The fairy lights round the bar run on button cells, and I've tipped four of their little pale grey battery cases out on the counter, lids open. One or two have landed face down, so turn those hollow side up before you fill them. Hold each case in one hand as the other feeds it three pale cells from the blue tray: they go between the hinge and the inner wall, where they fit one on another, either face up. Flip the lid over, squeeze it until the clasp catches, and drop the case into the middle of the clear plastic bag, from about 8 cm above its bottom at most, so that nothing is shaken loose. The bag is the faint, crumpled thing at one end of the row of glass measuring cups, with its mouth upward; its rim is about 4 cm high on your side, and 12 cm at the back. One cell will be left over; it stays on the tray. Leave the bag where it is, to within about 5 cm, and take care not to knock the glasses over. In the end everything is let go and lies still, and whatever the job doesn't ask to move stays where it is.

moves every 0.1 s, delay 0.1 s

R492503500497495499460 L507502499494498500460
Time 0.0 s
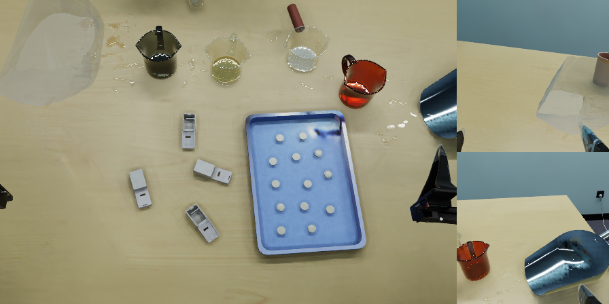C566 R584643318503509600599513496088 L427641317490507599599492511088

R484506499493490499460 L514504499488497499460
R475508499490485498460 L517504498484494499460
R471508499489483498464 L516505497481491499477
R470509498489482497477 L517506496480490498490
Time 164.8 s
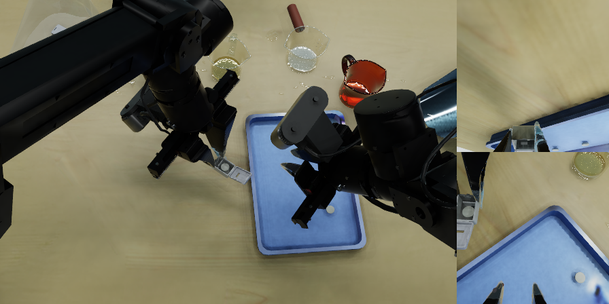C566 R535664322445573541559499581020 L508667322533591476557501582017

R520508497500497500500
R515506497
R511505497
R509505498
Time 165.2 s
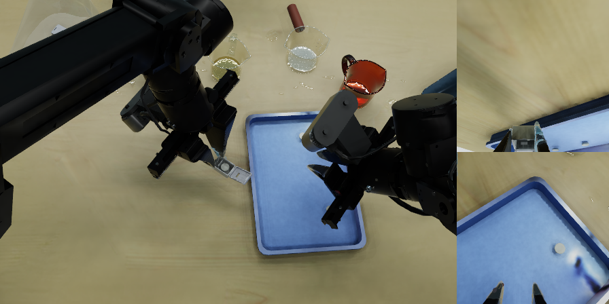C566 R541666322445573541558498581020 L508667322533591476557501582017

R507505497
R505506497498498501500
R504506497498498501500
R505505497
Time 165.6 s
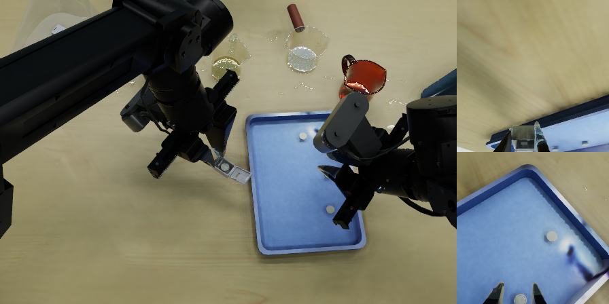C566 R545668323445573540558499581020 L508667322533591476557501582017

R505504497
R503503497
R500502497
R498502497
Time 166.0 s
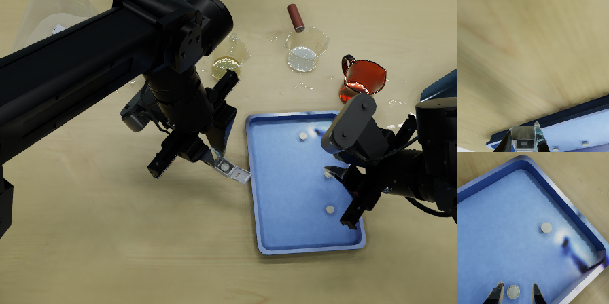C566 R547668323445573541558498581020 L508667322533591476557501582017

R498502497
R498502497
R498501498
R499501498
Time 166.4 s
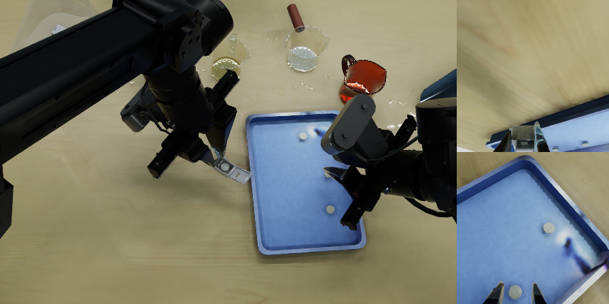C566 R546669323444573540557499582020 L508667322533591476557501582017

hold
hold
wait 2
R501507498
R503515497
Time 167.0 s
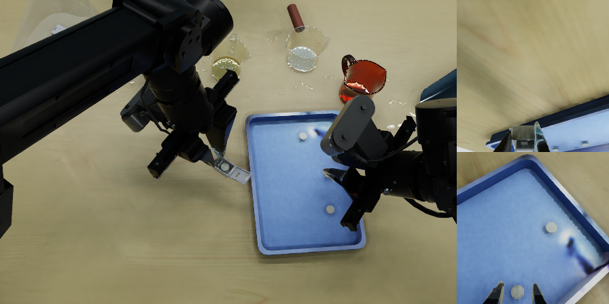C566 R546669322444573539557500582020 L508667322533591476557501582017

R503516499
R501512502
R499504504
R501502503
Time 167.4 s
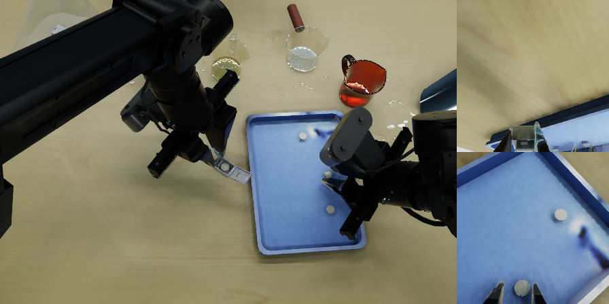C566 R547674321443573538556501583020 L508667322533591476557501582017

R503502502501501499487
R502502501501501499487
R502502500500501499493
R501502500
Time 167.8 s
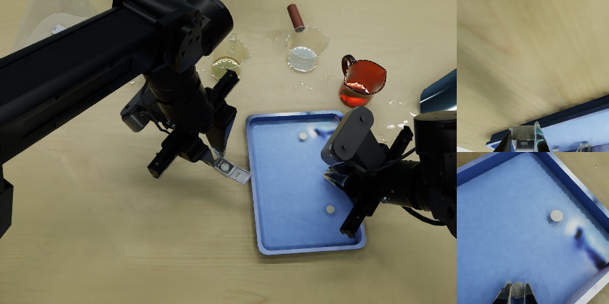C566 R547674322443572539557500582009 L508667322533591476557501582017

R501502500
R501502500
R501488500
R501473500
R499456500
R497447501
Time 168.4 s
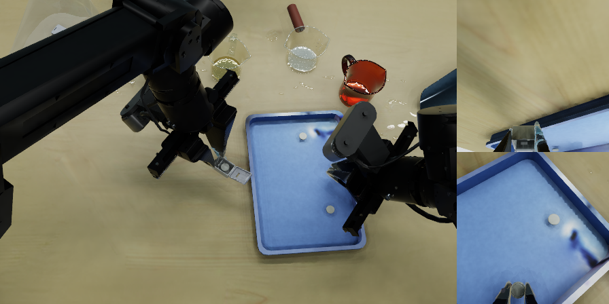C566 R547666322444573540557499582009 L508667322533591476557501582017

R483464497
R470484495
R468496496
R468495501
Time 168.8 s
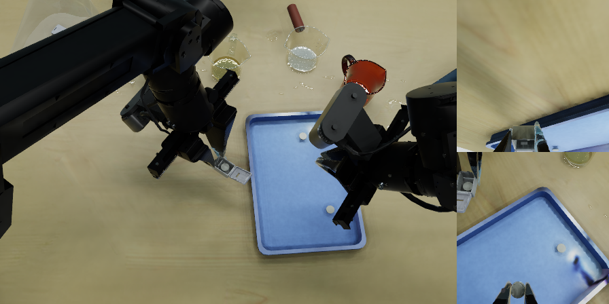C566 R539658319444574537555500583009 L508667322533591476557501582017

R465495504502502501500
R464496503502502502500
R469496504502503502500
R474495505502503502500
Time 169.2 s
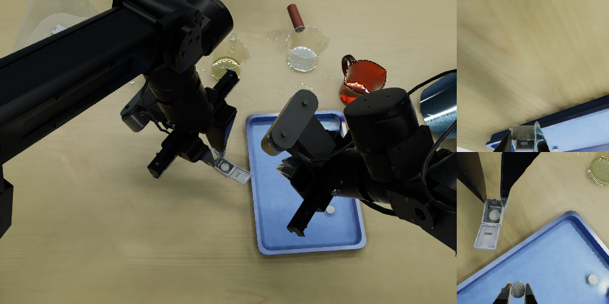C566 R526660317445575537555500583009 L508667322533591476557501582017

R479494505502502502500
R483494505502502502500
R485493505502502502500
R487493505502501502500
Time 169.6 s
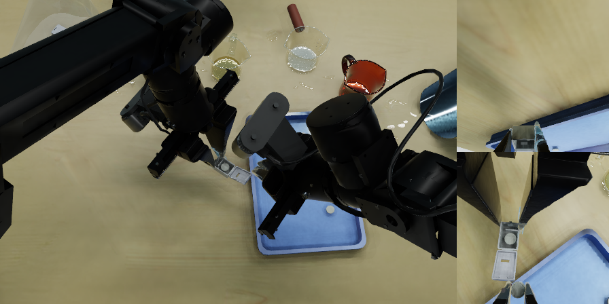C566 R519660317446575537556500583009 L508667322533591476557501582017

R492493505502501503500
R493494504502501503500
R491494504502501502500
R490495503
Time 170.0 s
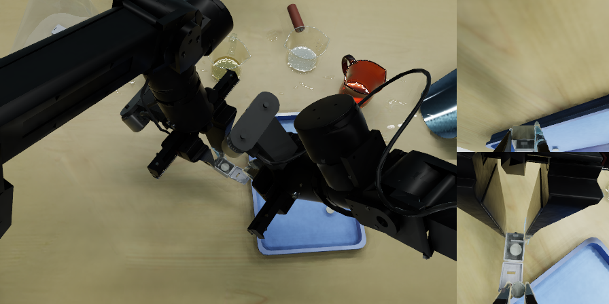C566 R517660317445575537556500583009 L508667322533591476557501582017

R490494504502501502500
R492493505502501503500
R494493505502501503500
R496493505502501502500
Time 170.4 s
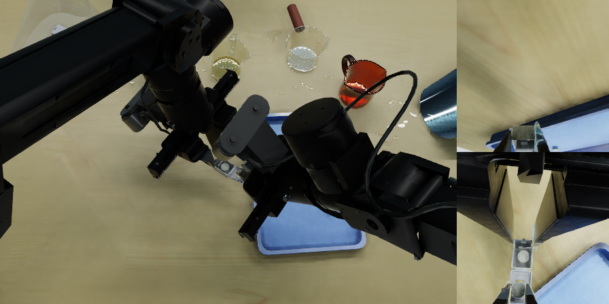C566 R515660316445575537556500583009 L508667322533591476557501582017

R496493505502501502500
R497493505502501502500
R497494505
R498495504
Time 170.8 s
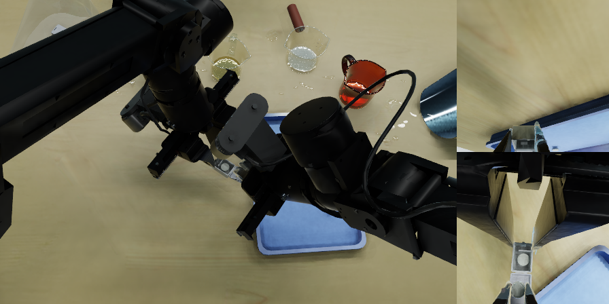C566 R514660317445574538556499583009 L508667322533591476557501582017

R499497502
R500498501
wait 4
R495505504
R489511508
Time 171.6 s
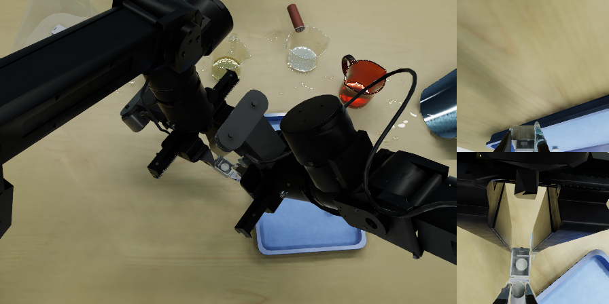C566 R514659318444573539557499582009 L508667322533591476557501582017

R490513509
R492512505
R496507503
R498503501
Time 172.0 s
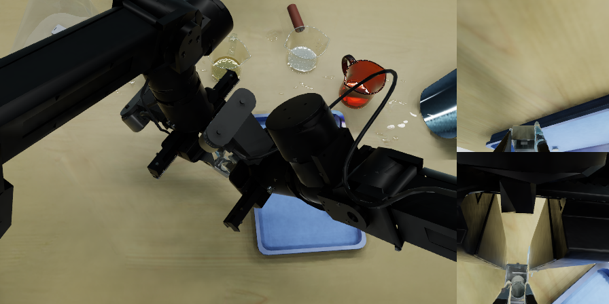C566 R511663320444573539557499582009 L508667322533591476557501582017

hold
R500502499
R500502499500500500505
R500502499500500500505
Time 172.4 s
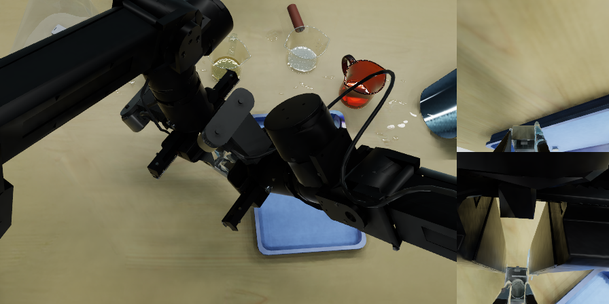C566 R511663321444573540557499582010 L508667322533591476557501582017

R500502499
R501503498
R501502499
R500502499
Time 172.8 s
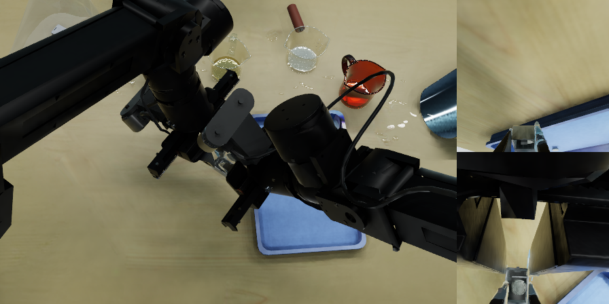C566 R511663320444573540557499582013 L508667322533591476557501582017

R509494495500500500507
R519486490500500500507
R529490487
R535501486
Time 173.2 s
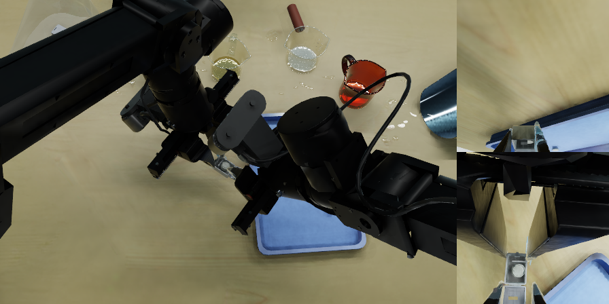C566 R515660319444572541558499582020 L508667322533591476557501582017

R533508486498498499500
R532507487
R532507487
R530507487
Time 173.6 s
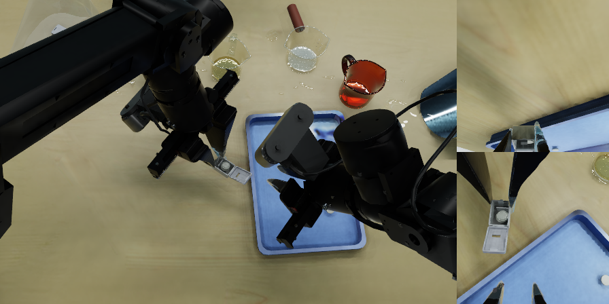C566 R530662315445573541559499581020 L508667322533591476557501582017

R526508488
R522509490
R518509491
R514507492
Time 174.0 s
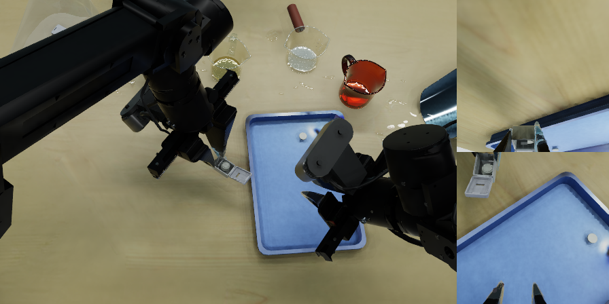C566 R540666312445573540559499581020 L508667322533591476557501582017

R511505493
R506503494
R504503494
R504503494
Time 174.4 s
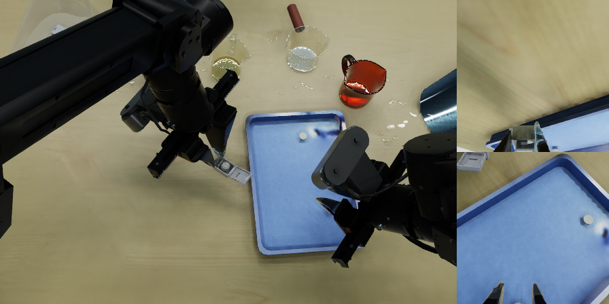C566 R543667311445573540558499581020 L508667322533591476557501582017

R505504494
R505504495
R505504495
R504503495
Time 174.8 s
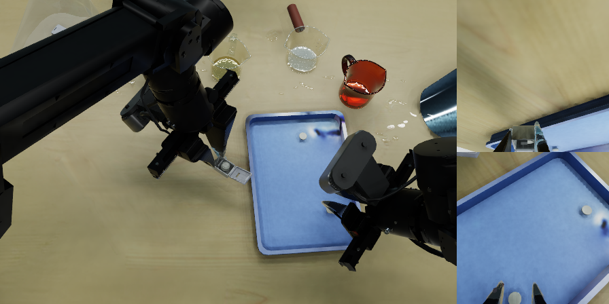C566 R546668310445573540558499581020 L508667322533591476557501582017

R501502495
R499501496
R499500496
R499500497
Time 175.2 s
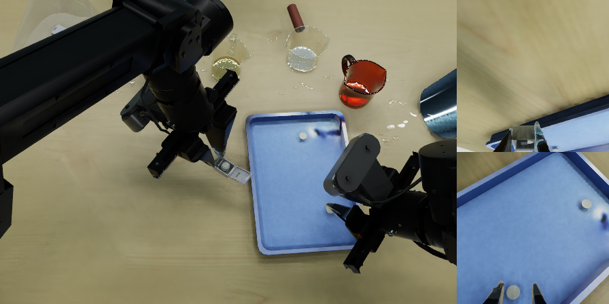C566 R547669310445573540558499582020 L508667322533591476557501582017

R498500497
R498500497
R499500497
hold
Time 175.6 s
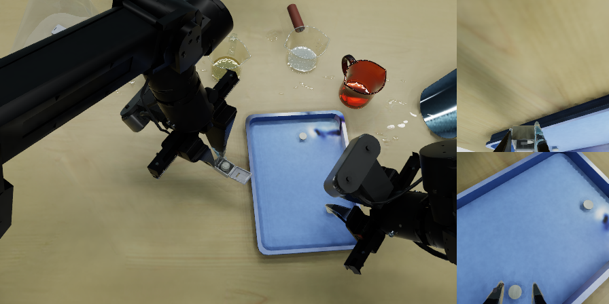C566 R546669309444573539557500582020 L508667322533591476557501582017

hold
hold
hold
R501508499
R502515498
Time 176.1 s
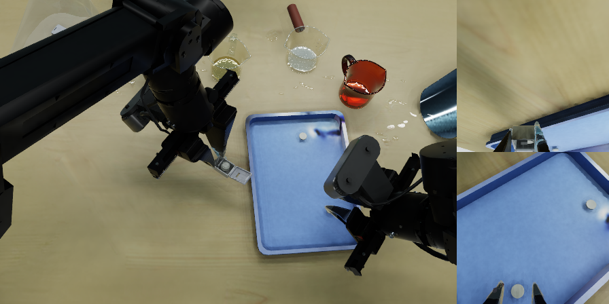C566 R546670309443573539557500582020 L508667322533591476557501582017

R502516499
R500511502
R499505503
R500501503
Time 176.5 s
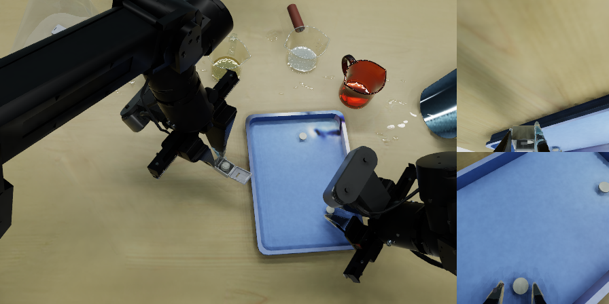C566 R547674308443573538557501582020 L508667322533591476557501582017

R501502502501501499488
R501502502501501499488
R501502501500501499493
hold
